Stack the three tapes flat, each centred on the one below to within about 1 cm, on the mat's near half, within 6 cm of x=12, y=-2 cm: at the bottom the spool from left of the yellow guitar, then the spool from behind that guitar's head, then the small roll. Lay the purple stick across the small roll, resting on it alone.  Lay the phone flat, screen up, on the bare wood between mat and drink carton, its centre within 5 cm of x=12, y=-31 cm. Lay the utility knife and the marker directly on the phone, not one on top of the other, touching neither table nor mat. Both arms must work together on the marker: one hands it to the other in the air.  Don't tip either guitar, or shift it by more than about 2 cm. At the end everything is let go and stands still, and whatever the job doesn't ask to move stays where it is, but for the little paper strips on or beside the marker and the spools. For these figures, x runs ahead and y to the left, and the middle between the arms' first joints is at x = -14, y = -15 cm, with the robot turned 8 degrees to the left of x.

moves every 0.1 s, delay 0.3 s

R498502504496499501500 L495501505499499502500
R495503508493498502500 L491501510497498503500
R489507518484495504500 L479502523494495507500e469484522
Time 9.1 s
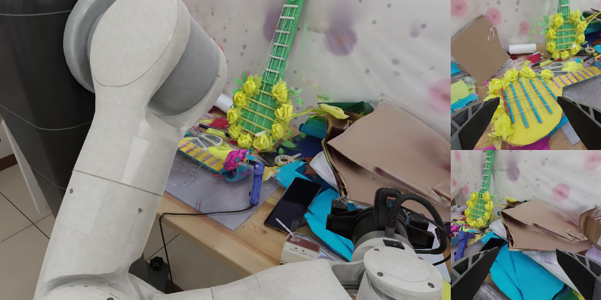C533 R568606362527525593596497473080e472584292 L413606485573555540547502412080e374593385

R484511525477493505500 L470503534493493511500e459475532
R477512537472492506500 L460509539490492515500
R473517544468494508500 L455512542487490516500
R469518552471500508500 L450521536487489517500
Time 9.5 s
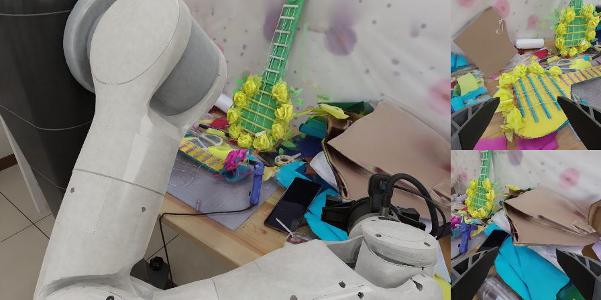C533 R565609367523542588597498476080e476582290 L407607492567563540552500414080e367590392

R469518558475506507500 L449529528487489517500e475465533
R471515556485513504500 L453533517488490515500e481470523
R465531549481520506500e600483525 L457534507490492514500
R462536538480521507500e583497536 L471525503493495509500
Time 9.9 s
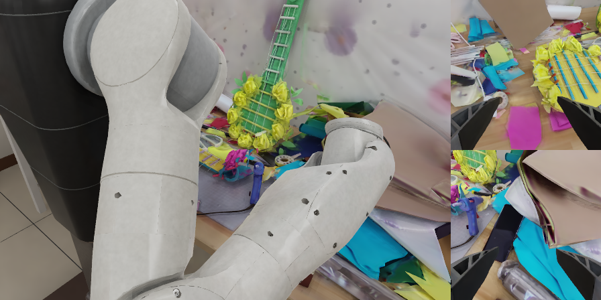C533 R554618384515576564597502476080e493579286 L387613508544582536565498424080e354579408

R463537526478521506500e569509543 L483515502495497505500
R468534511478516504500e554507536 L492507501498498503500
R474528500480511503500e542504529 L497503500
R482519495484506501500e530501520
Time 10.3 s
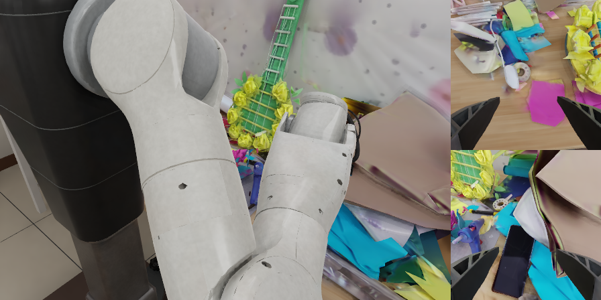C533 R550619401520576562593505463080e511576288 L373624511527592528572500431080e349571415

R491508496490502499500e518500512
R501497503
R502497502
hold
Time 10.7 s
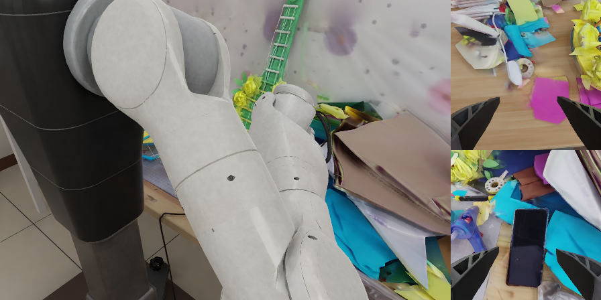C533 R542627401523587544588501452080e521578296 L371625511525593528573500431080e349571416

hold
hold
R501502501 L501501502500503500500
R502505502501501500500 L502502503499506500500
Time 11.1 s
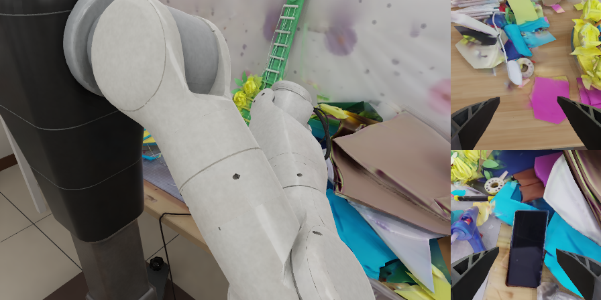C533 R543627402524587544588500452080e523578297 L371625511525593528573501432080e349570416

R503513505501505500500e511494503 L504505507499514501500
R504519506501507499500e513496507 L505507510500520502500
R508519506500506498500 L506510513499524502500
R507519507500506499500 L507512515498528503500e501471538
R504514507501505500500e506503509 L506512516498530504500e505467542
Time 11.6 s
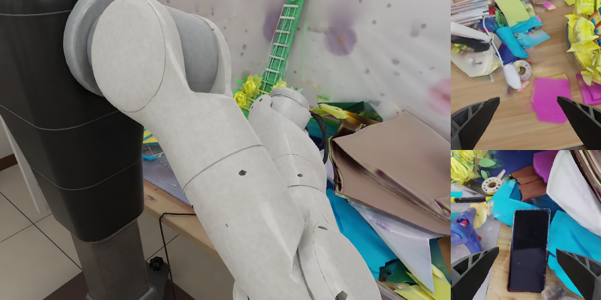C533 R543631403526586544586501448080e524577298 L372627513528593523561501421080e349567421

R502508506501504500500e510497505 L503513515499530504500
R505502502 L505513515499529504487
R503500502 L505514516499529504487
L505512517499526503493e535512533
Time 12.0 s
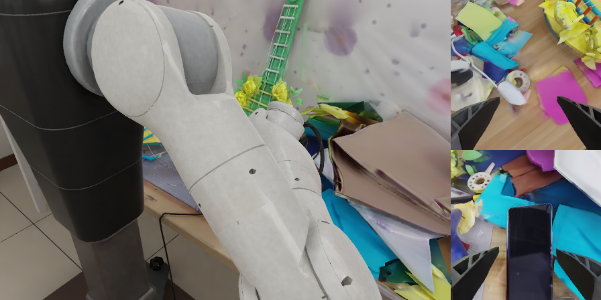C533 R544638405530586542581500442080e526579301 L376632519532594509522502402080e350558435

Re508492499 L509511518500524502500e539518530
Re509491499 L512506515501517500500
R503499499 L510502511501508499500
L502501505
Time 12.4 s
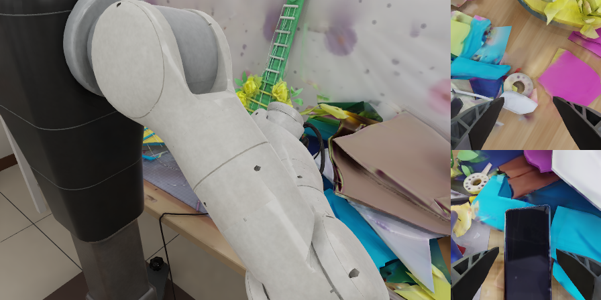C533 R545638406530586542581500441080e527578302 L377639523527596495482500402068e360557449

L502500501
hold
hold
hold
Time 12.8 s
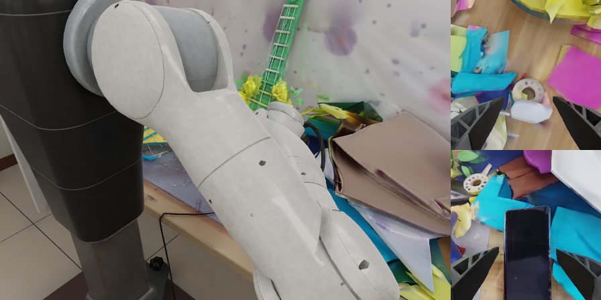C533 R545638406531586542581499441080e529577302 L380640527526596492470501405068e367560454

hold
hold
hold
hold
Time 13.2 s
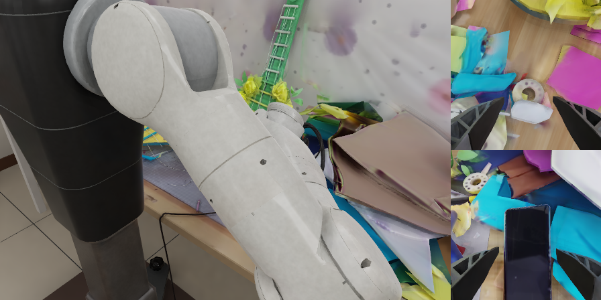C533 R545638406531586541581500441080e529577302 L380640527526596492470500405068e367560454

hold
R502504503501500499500 L502507500
R503509505 L504515499
R504512506 L507521498
R504511507 L507521498
R503507505 L505513499
R501503503 L503506500
R500501501500500500485e505497502 L501502501500501500475
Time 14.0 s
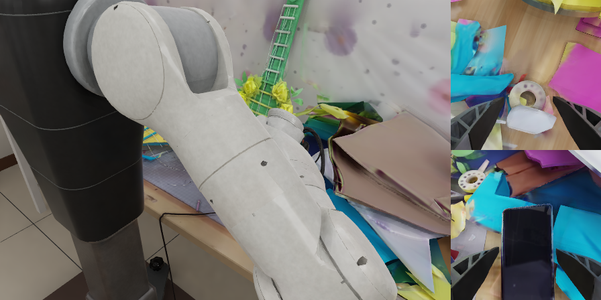C533 R546642407532585542581499441080e529578303 L381646526526596492471500404068e369562455

R500500501500500500485e505496501 L501501501500501500475e502495504
R502499500500499499491 L501500501500500500487e500495503
R502499500500500499491 L498501500500500501489
R501500500500500500491 L500501501500500500490
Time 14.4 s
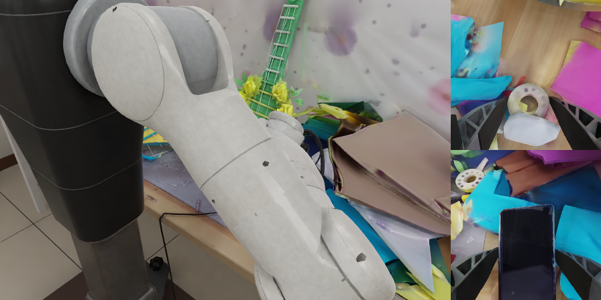C533 R547643408531585542581500441075e530578305 L382649526527596492470500405055e371563455

L501501499499500500490
hold
hold
hold
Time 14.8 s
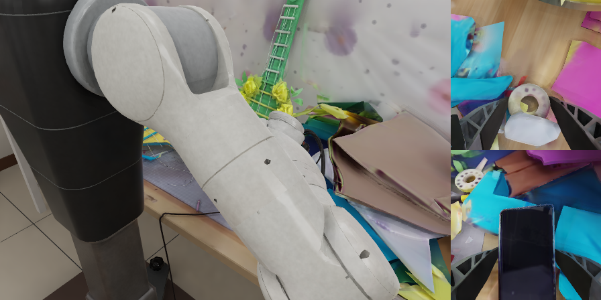C533 R547643408532585542581499441075e530578305 L381649526526596492470500405054e371562456

hold
R499498499 L504500495
R497497498 L508499490
R493494495498500501490 L507490484
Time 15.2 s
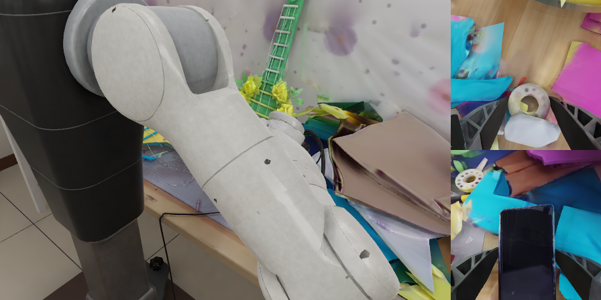C533 R547643408531585542581499441075e530578305 L382649526526596491470500405054e370562456

R490492493497500502490 L505481483
R487492491497500503490 L501466479500500500490
R484494488496500503490 L500455475
R478500484495500504490 L501458470500501500490
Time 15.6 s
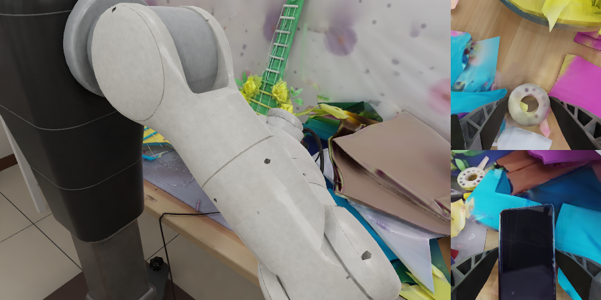C533 R545641407530586540581499441075e530577304 L385646522527596491471500404054e364557452

R485502490497500503490e504493497 L501479470498500501490
R484504488496499504490e504493497 L499480455495497502490e514423498
R480504483494499504490 L516476449496497499490
R472506480493500506490 L530475450499497498490
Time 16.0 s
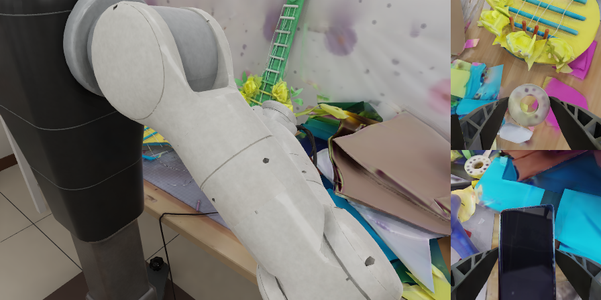C533 R539640402526590535581500441075e530576303 L390629514533594494473503404054e355530449

R472507481494500506490 L543488451
R475506484495500505490 L549495454499500499490
R480507486496500504490 L555501457
R484508490498500502490e503495498 L556502460
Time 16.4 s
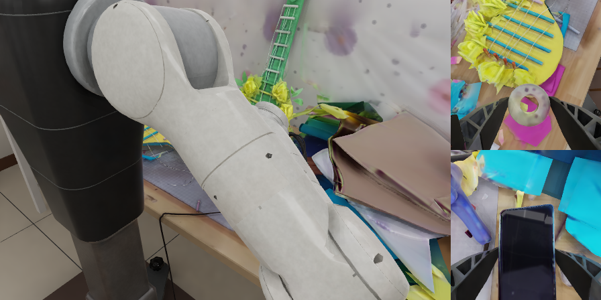C533 R530642395520594528581500441075e530575301 L399621496534594493479500402054e360506446

R490507493e504494499 L558504460499502498490
R496503496 L557505459499502498490
L556507458
R498501499 L555510457
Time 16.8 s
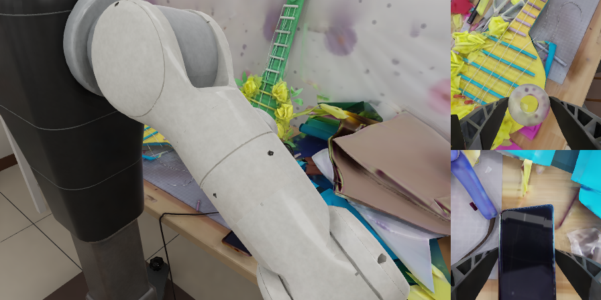C533 R523645390516596523581500441075e530574300 L420622480534594493480500402054e360505446

L553515456499501500490e482610500
L552518455500501500490e492645482
L555520454500499499490e519610494
L557523453500499500490e549540532
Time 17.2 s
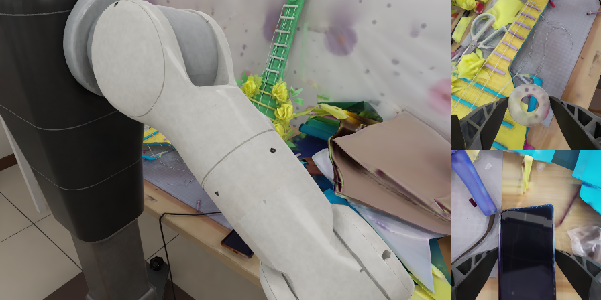C533 R523645389517596523581500441075e530573300 L441627464532594493479500402054e358523450

L547525458501502503490e561507549
Re506496502 L541530460503502506490e571503550
Re506496502 L529528468504503507490e564502541
R502498502 L519523479505503507490e553501530
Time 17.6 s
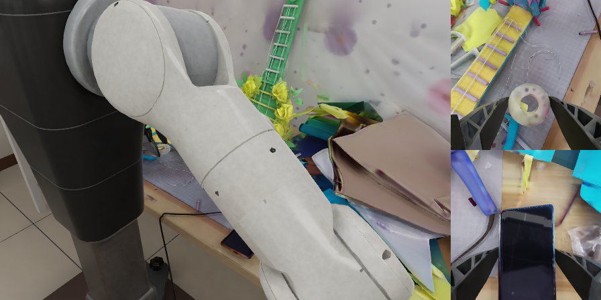C533 R523645389517596523581500441075e530573300 L459635448533594491480498402054e362557451

L508512493505503505490e530499516
L503502501502502501490
L501500502
L501500502
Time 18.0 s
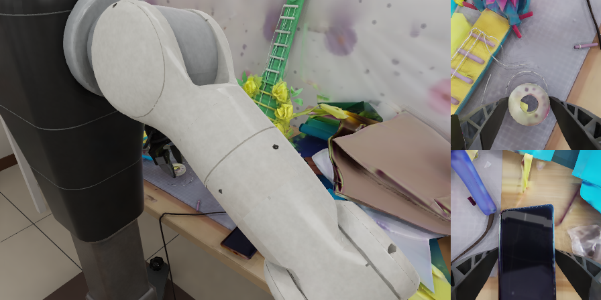C533 R523645389517596523581500441075e531572300 L469643438527596493479498402054e379559462

L500499502
L501499502
hold
hold
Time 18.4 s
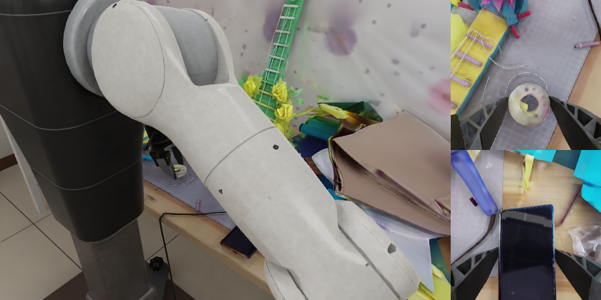C533 R522645389517596523581500441075e531573300 L469644438527596493478499402054e381559463

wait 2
R500505499500501501490 L501503501502499500490
R500510498 L502506501504499500490
R501511498 L500509497503499500490
R499508498 L500511497e508498504
R499504500499500501514 L499509496e509493507
R499502500499500501506 L499504500
R501497503 L499502500501500500514
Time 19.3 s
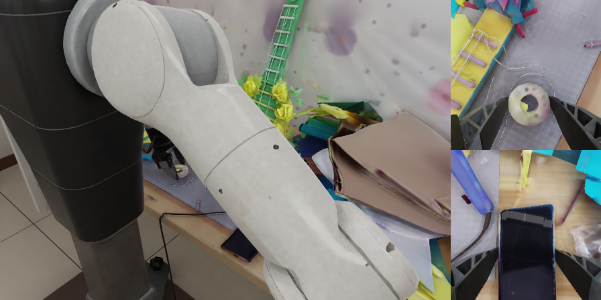C533 R523648389516596523580501440075e531573300 L470646439528596498480504402054e382561463

R503493503 L500502500501500500508
R507483510 L499495498e506489506
R511475515501501499500 L499489497e505484508
R515466526502504498488 L502475507500502498461
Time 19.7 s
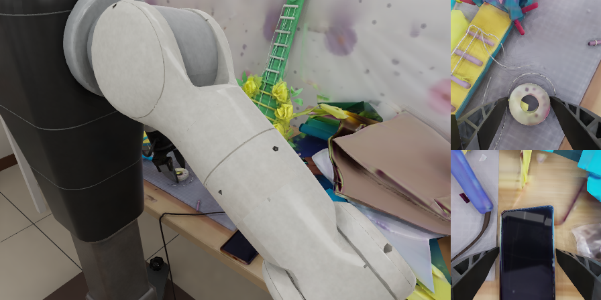C533 R523648389515596522580501440079e531574301 L470647439528596499480505402060e384559465

R517462533502505498488e515510532 L503466513499502497461
R518459542504506498493e538487544 L506468533498503493475
R523457544503507496500 L511472548497505489494
R531457550503508492500 L507480563498505491500
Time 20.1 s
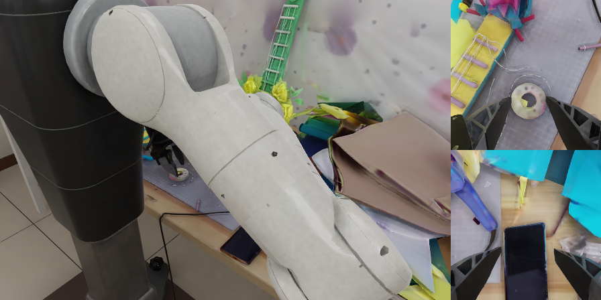C533 R527638394517597520578499437071e535575307 L470641439528596497479504402039e383553466

R530459557504509492500e542450565 L506485565498506493500
R526465566505510493500e531456571 L504491568499506497500
R523469573505510493500e519464574 L503496568500506500500
R516477574505507493500 L503498567501506501500
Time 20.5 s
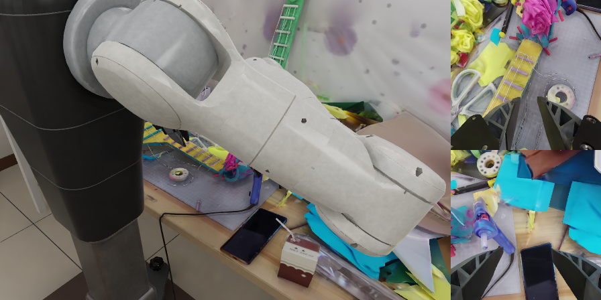C533 R530627408519597518571499430067e549566327 L474630458541591489470502405024e376543465

R506487568504506495500 L502500567501506502500
R502506555502505498500e491494553 L503501567500506502500
R504515547501504498500 L503501567500507502500e539509510
R509526532501503499500 L504508559501506502500e543514508
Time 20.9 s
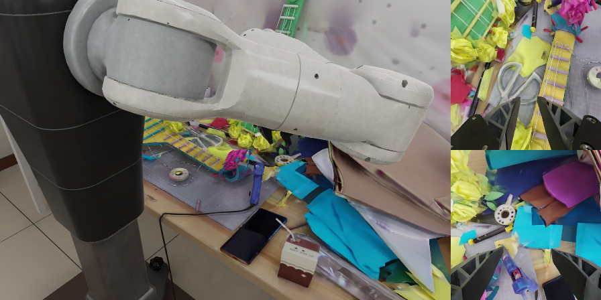C533 R537619433529594518560497420067e554555352 L474628485540590484459501409024e381540468

R509534522 L508517548500504501500
R510538509e494504512 L509528526500502502500
R508535506e495503511 L510535509500500502500
R508521505 L508531498
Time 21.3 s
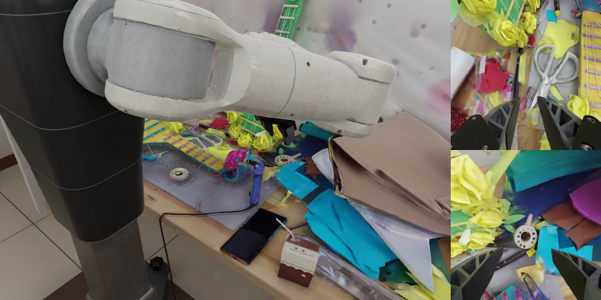C533 R540627450532593519556498417067e550555367 L476630510537591479449501414024e397543472

R504514504 L505522496
R500509501 L502511497
R499504500 L500505497
R499502500 L499502499
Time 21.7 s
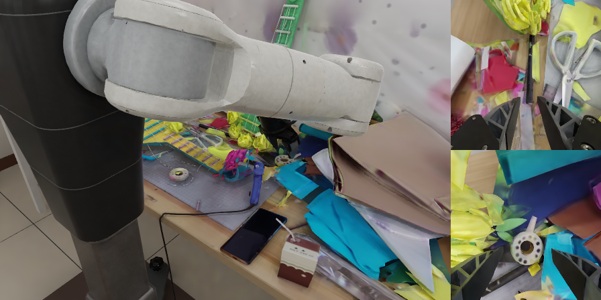C533 R544638452532593519555498417067e548557370 L480640514535591479448500415024e410549472

R499502500 L499502499
R499502500 L500502498
L500502498
L500501499
L500501499
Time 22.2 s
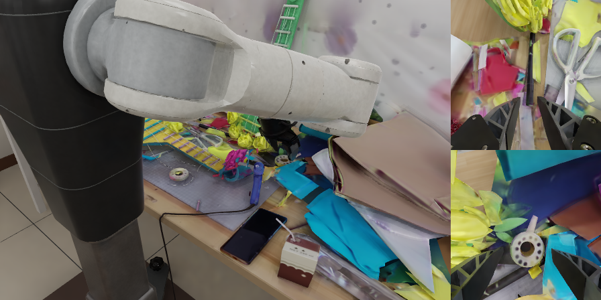C533 R544639452532593518555498417067e548558370 L480642514535591479448500415024e411550472

hold
R501502500501498498500 L502507497500503500500
R501503500502496497500 L504512496500505500500
R501506499502494496500 L504517495500503500500
R504508500502494496500 L504517496
R504511500501497498500 L502511497
R505512500 L501505499
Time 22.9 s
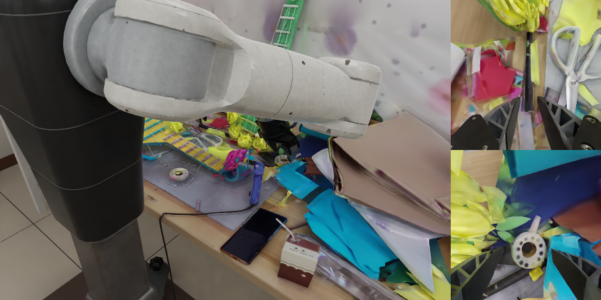C533 R544640453534592522559497420067e548558370 L481645512534591478445500417024e414552471

R503508500 L500501501500501500477
R500504500 L501500500500501500477
R500501501500500500475 L500500500500500500488
R500500500500500500475 L500500500500500500489
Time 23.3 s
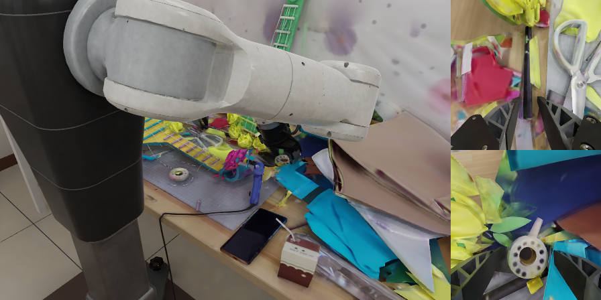C533 R545644453535590525562497422067e548559369 L482649512534591477444500417018e416554470

R500500500500500500487 L500500500500500500489
R500500500500500500490e501495502
R500500500500500500490e501495502
R500499500500500500490
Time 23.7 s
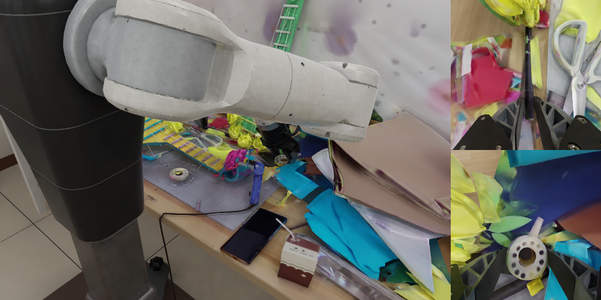C533 R545645453535590524562497422053e548560369 L482649511534591477444500417012e416555470

hold
hold
hold
hold
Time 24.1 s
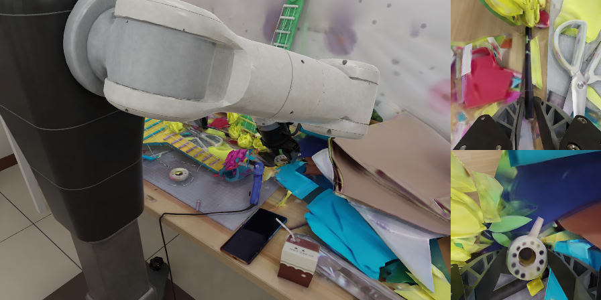C533 R545645453535590525563497422053e548559370 L482649511534591477444500417012e416555470

hold
hold
R501494499 L499498501
R501487498 L498495502
R501470494500498500490 L495488503
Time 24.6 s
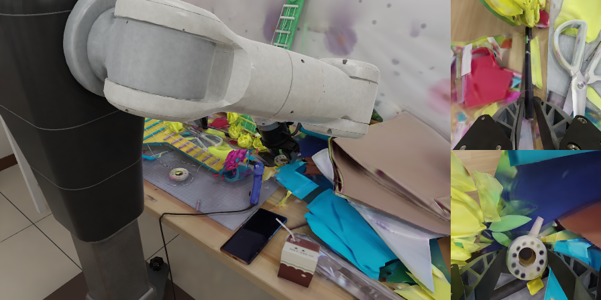C533 R545645453535590524562497422053e548558369 L482649511534591477444500417012e416555470

R500457491501496500490 L495481505
R498451488502490499490 L491474506
R495452484501483499490 L489469506
R480463484501477500490 L482466502502502499490
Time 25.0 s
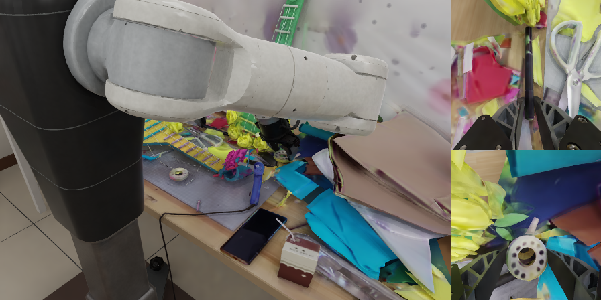C533 R544638451534591525564497424053e550555367 L481647512534591477444500417012e414553471

R466472486502473500490 L477465497503504498490
R450487488501471500490 L475468490503505497490
R443496490501471500490 L477471485503505497490
R437502491500470501490e498511501 L481475475503505497490e455493490
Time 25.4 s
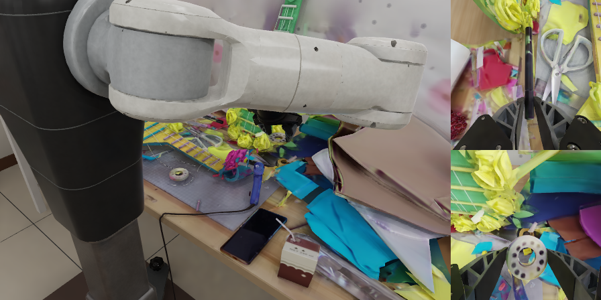C533 R536621445525591535584498445053e556547357 L474635513534591478443501418012e403546472

R437503491500471501490e496515506 L485477469503505497490e457496487
R434513490500476501490 L491481461502506496490
R435520490500479501490 L494484460502505497490
R437529490500484502490 L497486462502505497490
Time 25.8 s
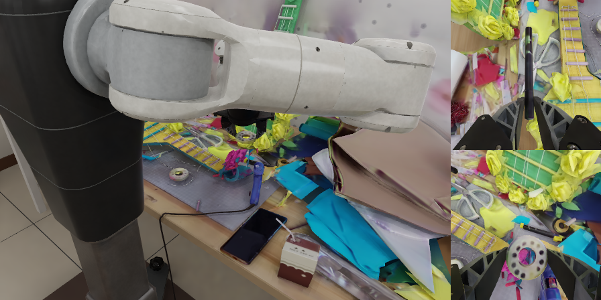C533 R513619441508590543599498486053e556548355 L464624505535591480438507422012e385540469

R441535490500489501490 L498487466502505497490
R449537489499494501490 L498490473502503498490
R456535491499497501490e477538516 L499491479502502498490
R470525494e482530509 L500494486
